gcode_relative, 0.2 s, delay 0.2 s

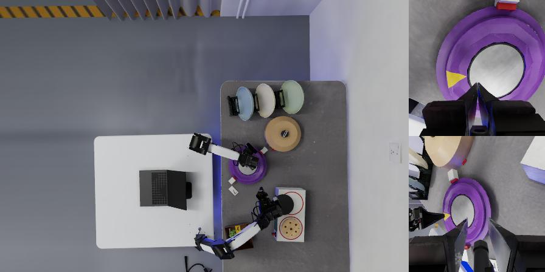R 362 16 127, 4 68 -73, 37 -69 -63, 29. L 259 186 69, 11 -12 -99, 67 -72 17, 0. Camera 63 333 2005, -1 0 -100, 100 -2 -1

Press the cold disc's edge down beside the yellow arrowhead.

T1 G91 G1 X-4.5 Y7.8 Z-5.7 A1.8 B1.8 C2.3 S29.5
